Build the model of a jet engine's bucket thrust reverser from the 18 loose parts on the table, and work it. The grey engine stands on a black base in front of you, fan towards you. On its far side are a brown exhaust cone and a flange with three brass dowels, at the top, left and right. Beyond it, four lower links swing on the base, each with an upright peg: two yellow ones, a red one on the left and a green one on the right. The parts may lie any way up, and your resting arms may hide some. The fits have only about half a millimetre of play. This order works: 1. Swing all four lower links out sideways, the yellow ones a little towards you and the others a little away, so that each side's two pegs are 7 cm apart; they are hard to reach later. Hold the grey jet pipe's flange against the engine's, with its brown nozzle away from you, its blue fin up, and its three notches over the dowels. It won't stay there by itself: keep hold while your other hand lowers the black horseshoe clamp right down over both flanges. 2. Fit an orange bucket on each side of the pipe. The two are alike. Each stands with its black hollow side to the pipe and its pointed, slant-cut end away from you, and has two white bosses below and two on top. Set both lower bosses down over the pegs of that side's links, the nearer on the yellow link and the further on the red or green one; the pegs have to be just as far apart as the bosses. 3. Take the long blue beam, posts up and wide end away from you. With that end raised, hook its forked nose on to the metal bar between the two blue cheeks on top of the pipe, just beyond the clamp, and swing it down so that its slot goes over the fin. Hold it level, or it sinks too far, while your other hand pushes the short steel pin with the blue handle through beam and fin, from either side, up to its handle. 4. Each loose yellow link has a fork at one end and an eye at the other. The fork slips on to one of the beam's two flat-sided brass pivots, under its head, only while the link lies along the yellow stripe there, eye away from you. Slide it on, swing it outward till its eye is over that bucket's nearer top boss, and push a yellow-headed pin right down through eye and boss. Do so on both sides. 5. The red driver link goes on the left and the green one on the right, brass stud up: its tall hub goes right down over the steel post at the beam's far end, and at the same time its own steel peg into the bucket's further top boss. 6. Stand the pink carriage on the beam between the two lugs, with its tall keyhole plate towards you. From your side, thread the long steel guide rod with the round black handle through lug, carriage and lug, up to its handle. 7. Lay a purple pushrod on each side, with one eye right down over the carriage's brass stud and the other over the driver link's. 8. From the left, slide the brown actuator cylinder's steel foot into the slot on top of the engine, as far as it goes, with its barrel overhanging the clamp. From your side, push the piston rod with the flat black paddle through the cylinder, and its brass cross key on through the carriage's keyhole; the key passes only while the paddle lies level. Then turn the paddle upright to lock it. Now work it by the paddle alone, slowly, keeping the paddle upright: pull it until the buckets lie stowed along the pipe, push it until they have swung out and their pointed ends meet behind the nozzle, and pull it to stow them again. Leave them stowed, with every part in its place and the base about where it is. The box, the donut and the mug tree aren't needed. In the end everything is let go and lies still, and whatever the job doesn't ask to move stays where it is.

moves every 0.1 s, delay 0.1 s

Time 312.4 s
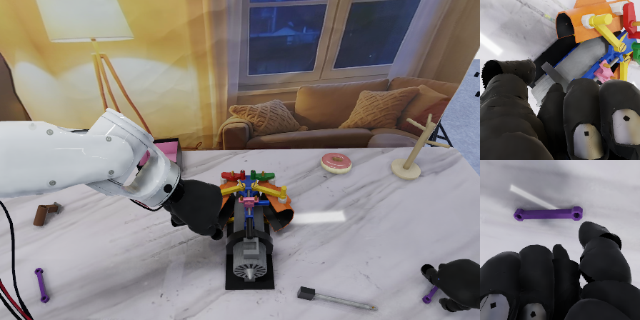C546 R609662306498600499490499401027e625550226 L479622326479596519598519512027e395539277

R502508501501500499500
R502506501
R501503500
R501501501
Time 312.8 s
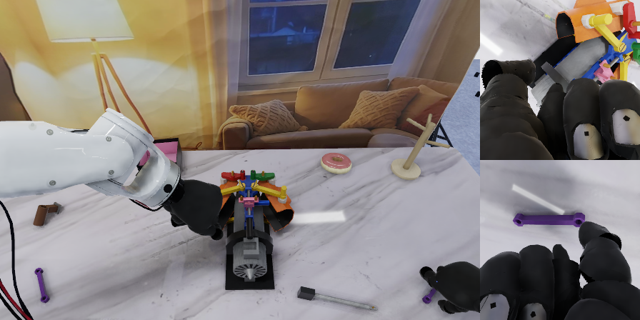C546 R609664307500600500490500401027e625553226 L479622326480596519598519512027e395539277

hold
hold
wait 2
L501500500499499499500e500501500
L504500499e500504501
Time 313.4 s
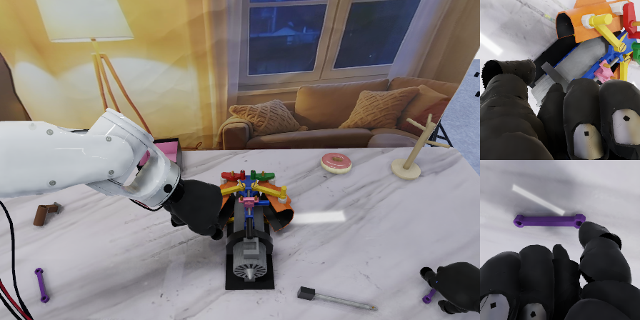C546 R610665306500600500490500401027e625553226 L479622326480596519598518512027e395540277

L509500499500501497500e500508502
L515501497499502495500e500513502
L519501496499501494500e501518503
L522501496499500493500e501522503
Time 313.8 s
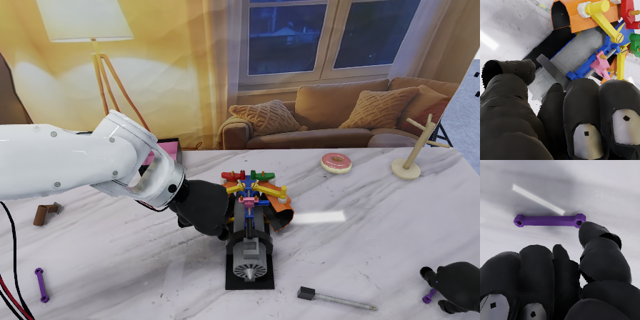C546 R610664307500600500490500401027e625553226 L483622325485597519599514510027e395543278

L525500496498500491500e501526502
L526499496498500490500e501530501
L526498497498499489500e501533499
L525497498497498488500e501535497
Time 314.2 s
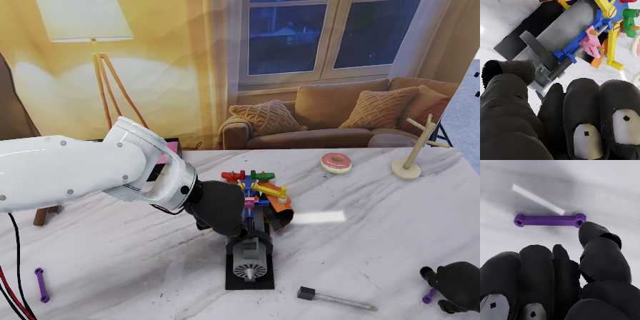C546 R610664307500600500490500401027e625553226 L495621324499599517599499510027e395555278

L522496501497497487500e501538494
L518496503497495487500e500540490
L512497506496493487500e500541487
L506499509496491487500e500541483
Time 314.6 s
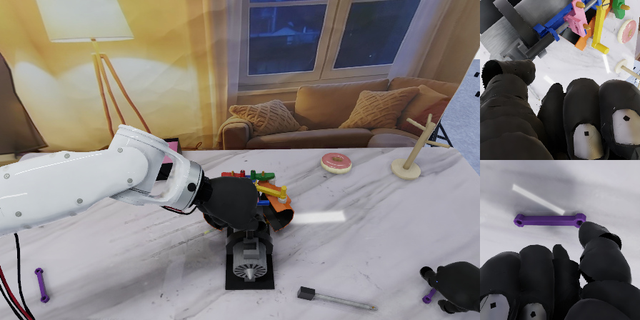C546 R610664307500600500490500401027e625553226 L502619325513598514598484515027e395568275

L498501513495489487500e499541478
L489505515495487487500e499540473
L480509517495485489500e498538469
L470515517494483490500e498536465
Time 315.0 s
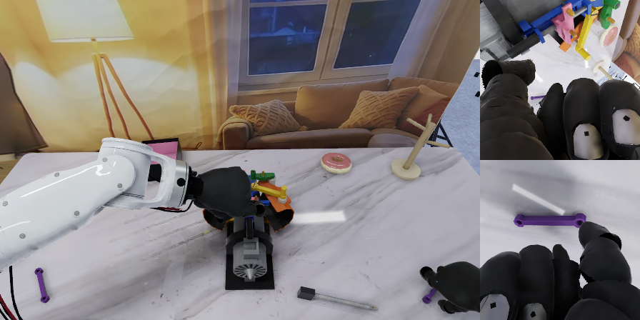C546 R610664307500600500490500401027e625553226 L500619331529595513590469531027e395583267

L460520518494482492500e498533462
L451526515493481494500e498529459
L443531511492480495500e498525456
L435537507492479497500e498521454
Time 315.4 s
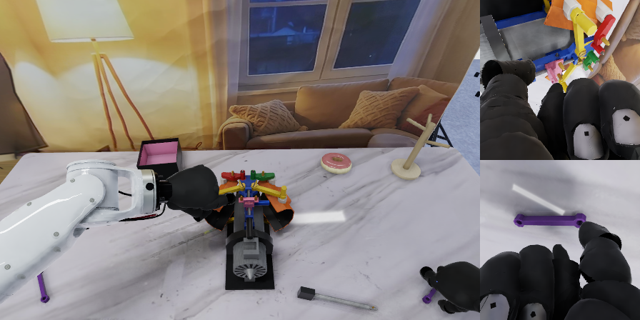C546 R610664307500600500490500401027e625553226 L484626338535593514575463555027e394595252

L428540501492479500500e497516453
L423542493492479502500e497511453
L419543486492480503500e497507453
L418542479492481504500e497502454
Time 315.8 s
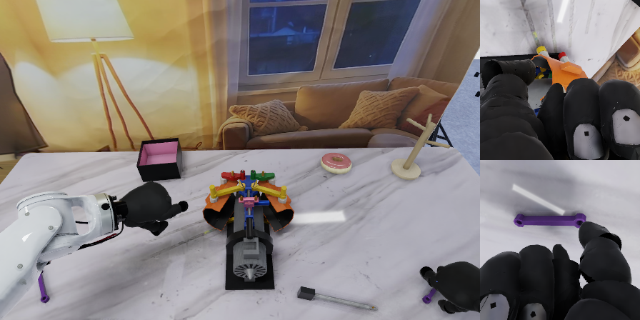C546 R610664307500600500490500401027e625553226 L451643338530594515554471579027e393601232

L418539474492481506500e498499456
L419536468492482507500e498496459
L422532464492484507500e498493462
L425527462492486508500e498491465
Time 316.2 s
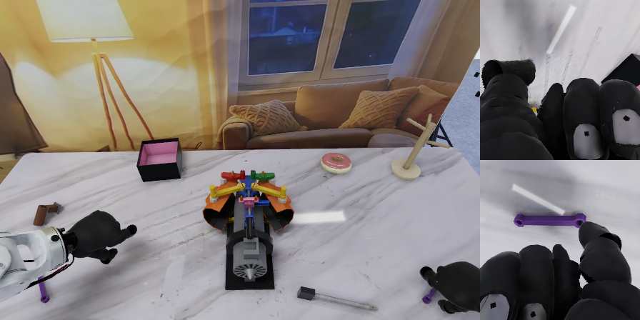C546 R610664307500600500490500401027e625553226 L419656327518598511535483592027e392600216

L431521462492487508500e498489469
L438517463493488508500e498489472
L445513465494491507500e498489476
L454509469495492506500e499490480
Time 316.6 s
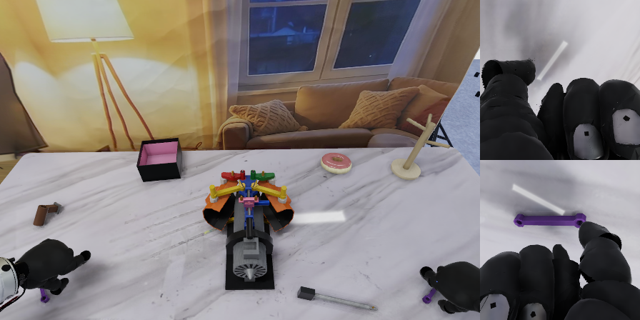C546 R610664307500600500490500401027e625553226 L397663315507600505522494597027e392597206

L463505474496494505500e499491484
L474504481497496504500e499493488
L484502488498497503500e500496493
L493501494e500498497
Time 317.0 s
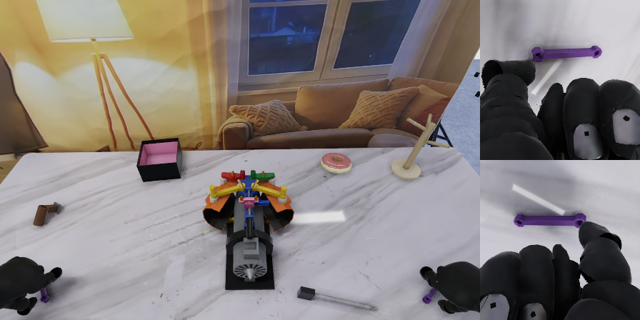C546 R610664307500600500490500401027e625553226 L383665306500600500515500599027e391594201

L498500498
hold
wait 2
R498506500501501499500 L497506501501500499500
R497513500502502499500 L496512502
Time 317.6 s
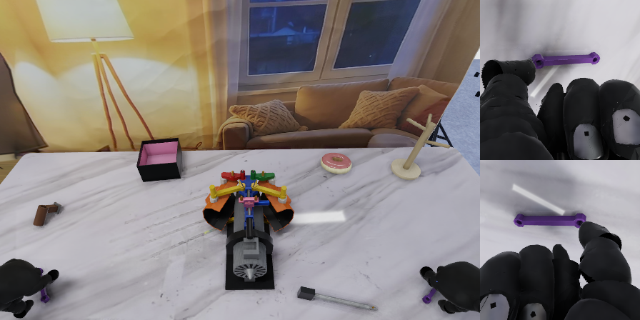C546 R610665307501600501489501401027e625554226 L383665306501600501514499599027e391594200

R496517498 L496517501501500499500
R498517498 L498515502
R499514499501501500500 L498513501500499499500
R500512499 L499510502
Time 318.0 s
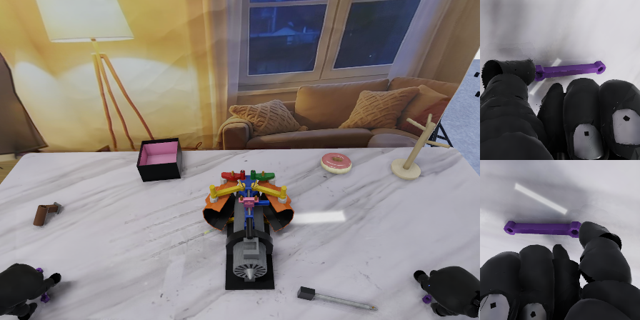C546 R608670307500600503488503401027e624559226 L382671306502600502514498599027e391595202

R500511498 L500509501
R501509498 L501508500
R501506499 L500506500
R498504499499500500490 L502504501500500500490
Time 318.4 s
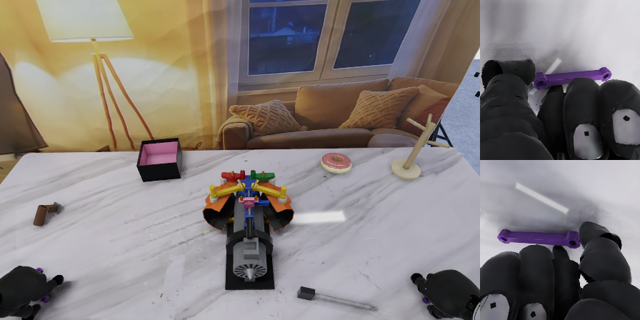C546 R608674307500600503488503401027e624562226 L382674307502600502513498599028e392596203

R495504500499500499490 L505504500500500500490
R496503499 L505504499500501500495
R496502499500500500483 L504504499500501500482
R499501498500500500482 L504504499499500499482
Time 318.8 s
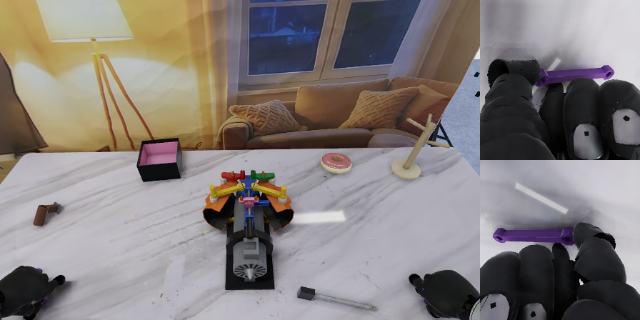C546 R607674307501600503488503401012e624563226 L383675307502600503514497599013e392597203

R500500497499500500492 L502503499499500499491
R501501497499500500492 L502503498499500500491
R500501498499500500492 L501503498499500500491
L501502498
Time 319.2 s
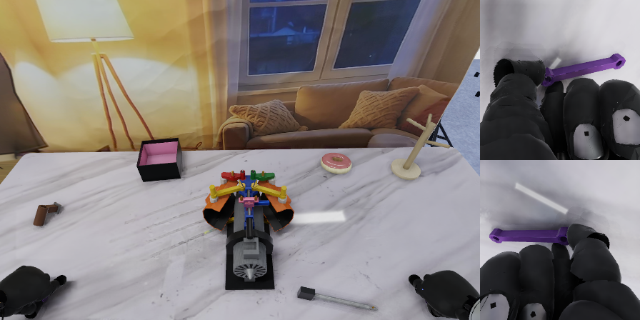C546 R607674307501600503488503401012e624562226 L383675307502600502514497599013e392597203

L501503498
L501502498
L501502498
L501502498
L501502498
L501502498
L501502498
L501502498
L501502498
L501502498
L501502498
R500493500 L501488498
R500486500 L502473498
R498481502 L508464506502502501491
R496481503 L515465511502504501491
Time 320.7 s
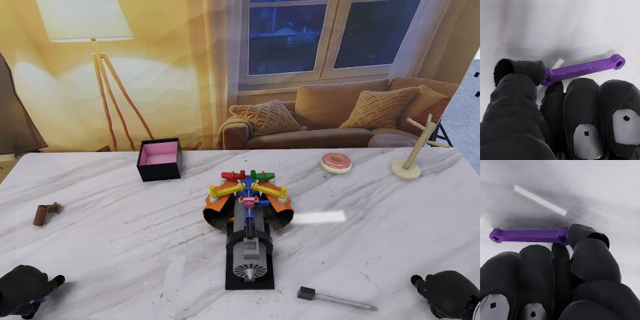C546 R607671306501600501488501401012e624559226 L385670306503600500514499599013e392596201

R495481503 L521467511501505500491
R496487504 L512477509502503501491
R495489504 L514480510502503501491e492491502
R492487504 L520478511501503501491e490490505
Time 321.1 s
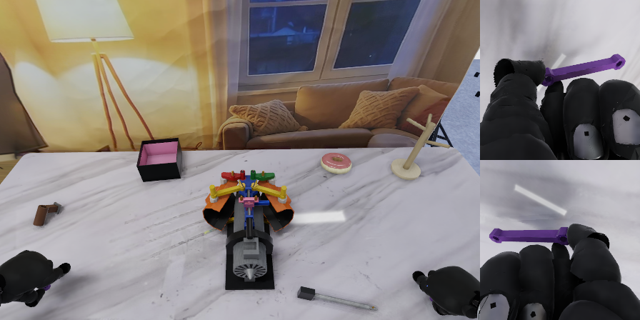C546 R605666305501600501488501401012e625554226 L392660309503600501519499598013e391594201

R490484504 L527474513501505501491
R493487505 L518481509501504501491
R495489505 L519482511502504501491
R495489505 L524480513501504500491
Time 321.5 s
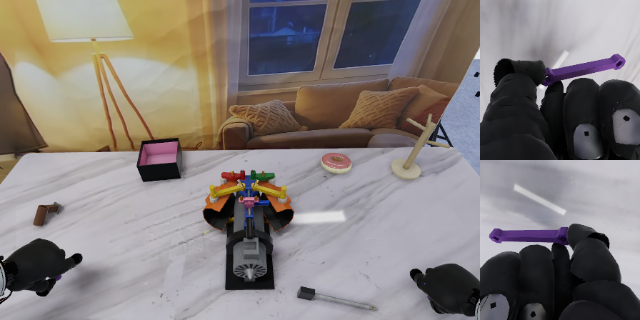C546 R602663305501600501488501401012e625551226 L400653312502600500524500597013e389592203

R494488505 L531476516502505500491
R496490506 L519482512502503501491e493495511
R498494505 L521484512502503500491e493496512
R500496505 L526483513501504501491
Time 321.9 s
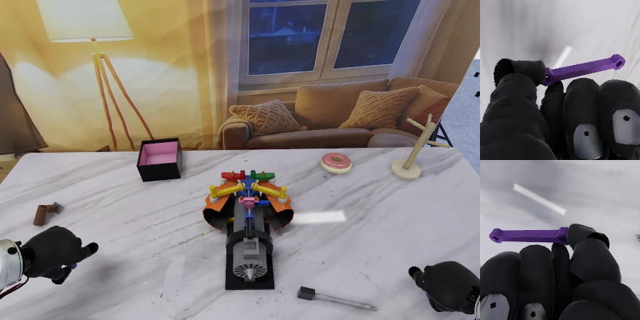C546 R601660305501600501488501401012e625549226 L410648315502600500528499596013e387592207

R500496505 L532480515501505500491
R500496505 L521484512502503500491
R500496505 L521485512502503501491
R500497503 L527485513501504501491
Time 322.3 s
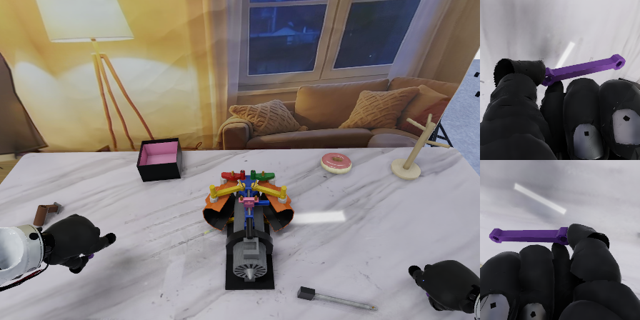C546 R601660306501600501488502401012e625549226 L421643319502600499533500594013e386593214

R500498502 L534481516502505500492
L522485513502503500492
L522486512502503500492
L528486513501504500492
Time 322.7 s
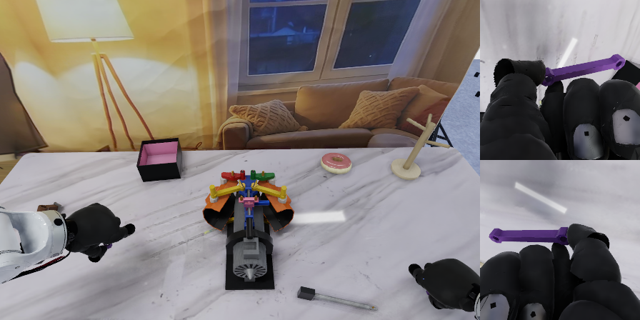C546 R601659306501600502488502401012e625549226 L431639323501600499538501593013e387595222

L535484515502505499492
L523487513502503499492
L524488512502503499492
L528487514501503500492
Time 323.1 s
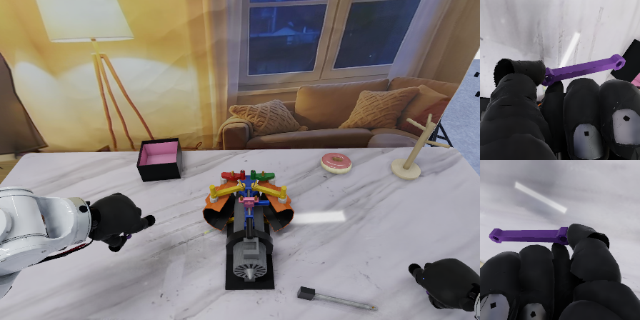C546 R601659306501600502488502401012e625549226 L441635326501600499543500590013e390598229

L535485515501504500492
L523488512502503499492
L524489512502503499492
L528490513501503500492
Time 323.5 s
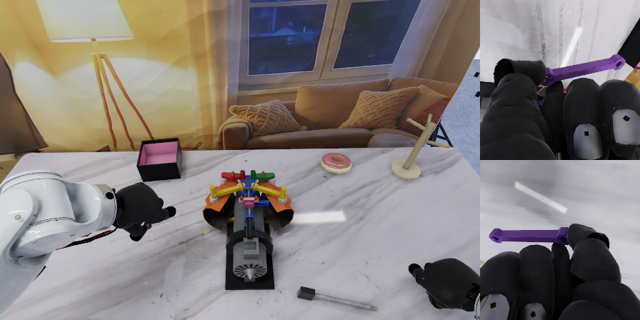C546 R601659306501600502488502401012e625549226 L453632331501600499547500588013e395602239

L535487515501505500492
L523489512501503499492
L523490512501503499492
L528491513501503500492
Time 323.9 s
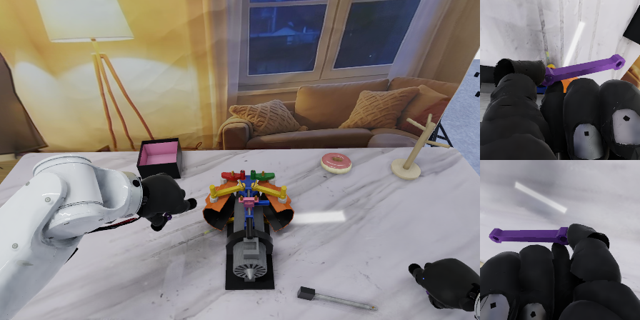C546 R601659306501600502488502401012e625549226 L463630334501600499551500586013e401604247

L536489515501504500492
L524491511
L523491512501503499492
L527492514501503500492
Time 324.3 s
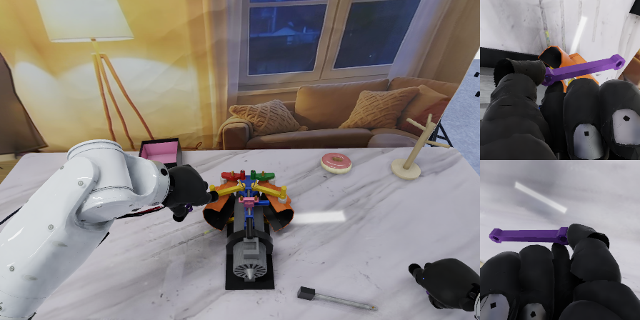C546 R601659306501600502488502401012e625549226 L474628338500600499556501583013e409606255

L533491514501504499492
L533492514501504499492
L533493515501503500492
L533493514501503500492
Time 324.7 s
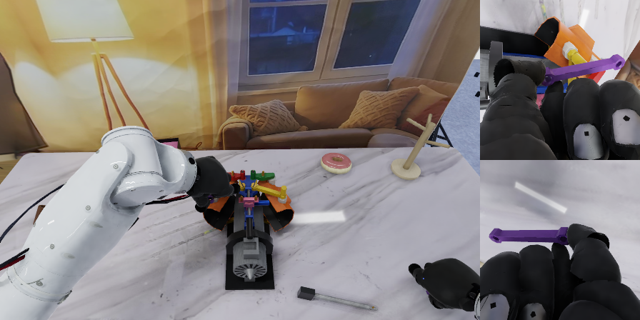C546 R601659306501600502488502401012e625549226 L487626343500600499560501580013e417605263

L529495512
L523496511
L518497509
L514496508
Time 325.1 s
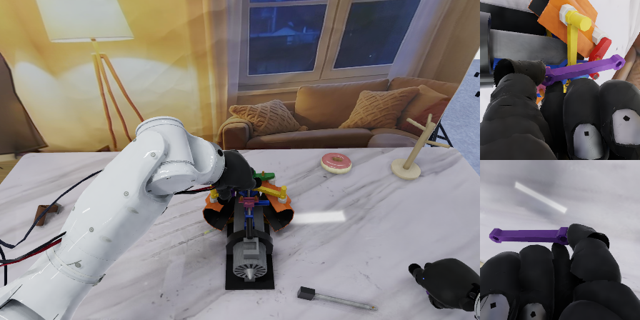C546 R601659306501600502488502401012e625549226 L499626347500600499562501578013e426604269

L511497506
L508497505
L504500503
L501502503
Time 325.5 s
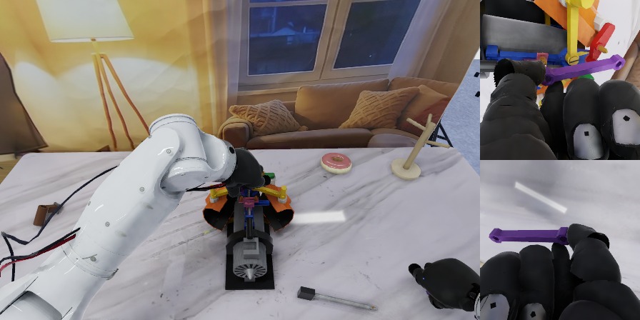C546 R601659306501600502488502401012e625549226 L502626348500600499562501578013e429604270

L500504502
L499506502
L499506501
L499503501
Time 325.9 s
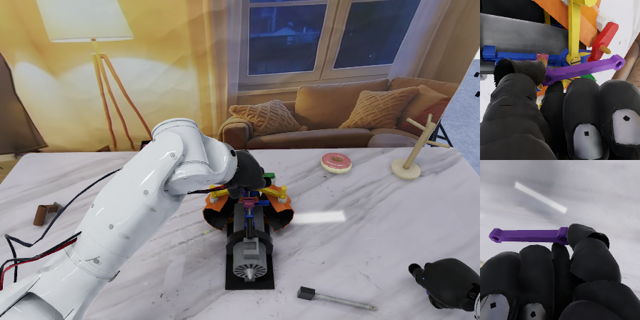C546 R601659306501600502488502401012e625549226 L502628348500600500562500578013e429604270

L499500502
L498499502
L498498502
L499498502
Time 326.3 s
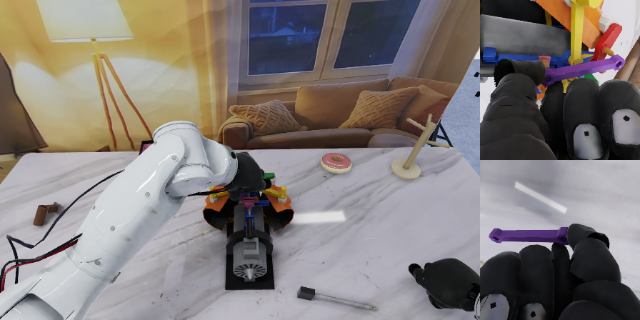C546 R601659306501600502488502401012e625549226 L502629348500600499562500578013e429605270

L499497502
L498498502
L499498501
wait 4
R494501502501499501492e500504500
R477502509502496502492e500514501
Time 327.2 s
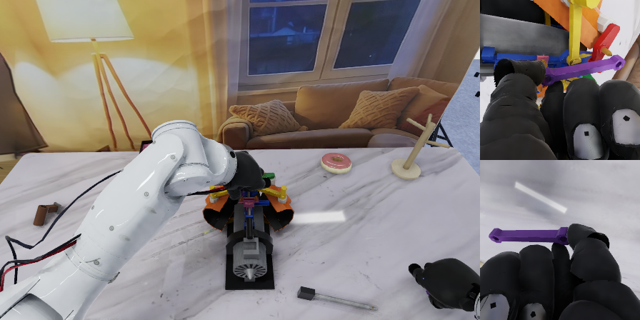C546 R601659307501600503489503401012e625550226 L502629348500600500562500579013e429605270

R453502517504492503492e499527502
R432497527507489505492e497539503
R419489534510487506492e493549504
R415479539513488506492e488556504
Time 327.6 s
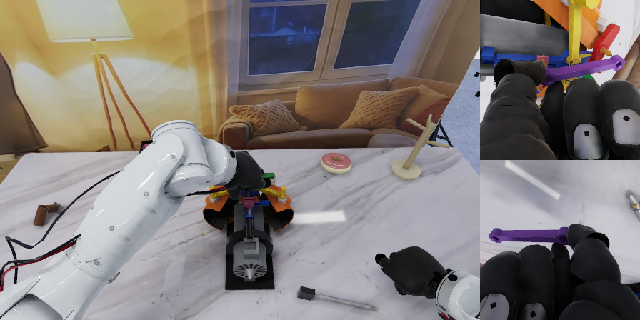C546 R577658317496599512504512401012e623564227 L502629348500600500562500579013e429605270

R416468543516490506492e482560504
R423456546518493505492e475560505
R435446546519498504492e470559505
R450439544519502503492e465554505
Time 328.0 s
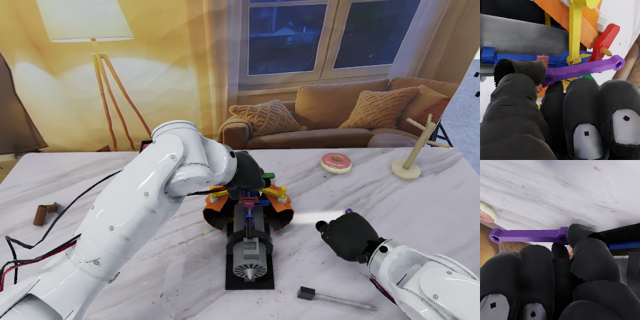C546 R547642335490593535513536408012e614586229 L502629348500600500562500579013e429605270

R465438540518505503492e463548505
R480443534515508503492e464540505
R491452526512509503492e468531504
R497463518509508502492e475522503
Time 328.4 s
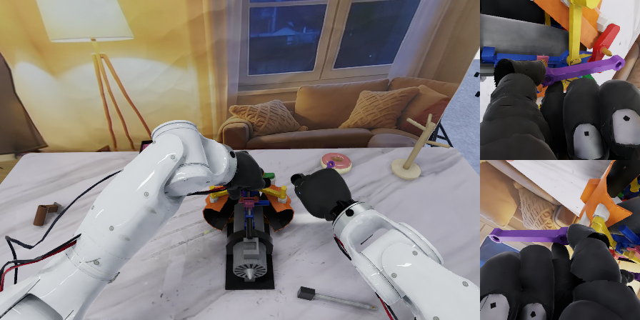C546 R538622348492584554506554416012e603602231 L502629348500600500562500579013e429605270

R500479510505505502492e484513502
R500491504502502501492e493506501
hold
hold
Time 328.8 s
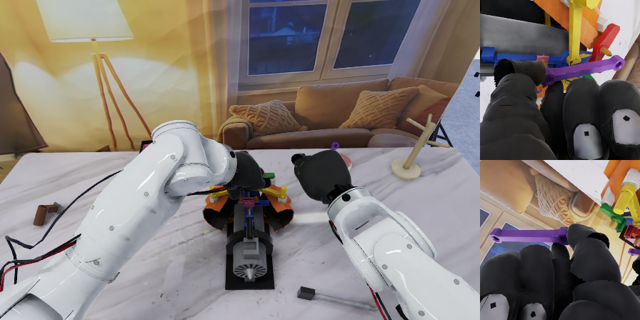C546 R538614352494580560500560420012e597607231 L502629348500600500562500579013e429605270

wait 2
L500503502499499499492
L501506503499498499492
L502507502
L502507499
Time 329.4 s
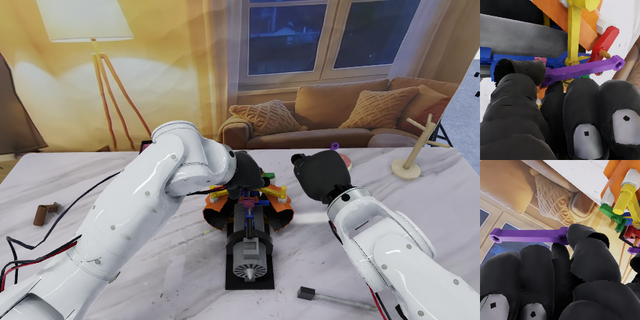C546 R538614352494580560500560420012e597607231 L502630350501600499560500580012e430605269

L501508498
L501509499
L500510499
L500510499
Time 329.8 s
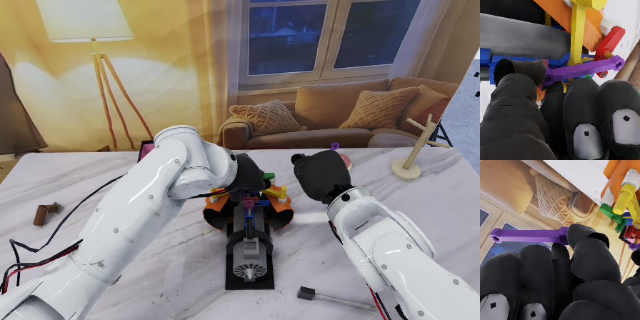C546 R538614352494580560500560420012e597607231 L502632350502600499560500580012e430605269

L500509498
L500508498
L500506499
L500504499
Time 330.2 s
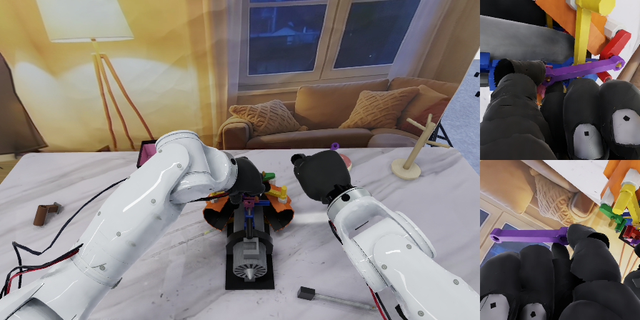C546 R538614352494580560500560420012e597607231 L503634349502600499560500580012e430606268

L500503499
L500502499
L500502499
L500502499
L500502499
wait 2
L500501499500500500518
L500501499500500500518
L500501499500500500512
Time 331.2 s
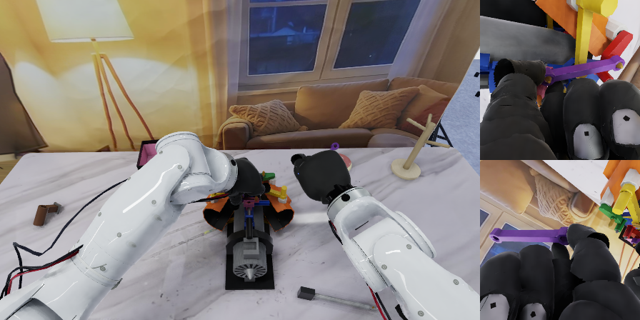C546 R538614352494580560500560420012e597607231 L502635349501600499560500580017e430606268

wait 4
L499499501
L499499501
L497498502
L495498503
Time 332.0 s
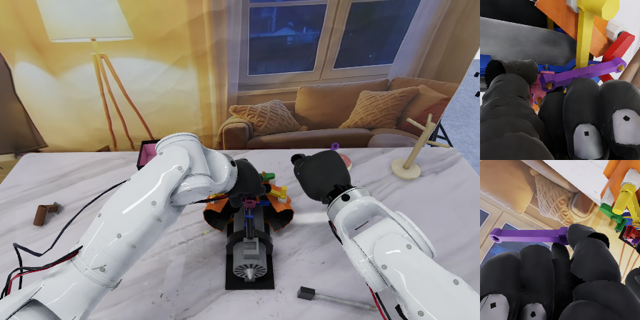C546 R538614352494580560500560420012e597607232 L502635349502600499560500580024e429606268

R500486500 L496494503
R500472500 L498491503
R489472501495495499492 L499486503
R478482500489490497492 L500483502
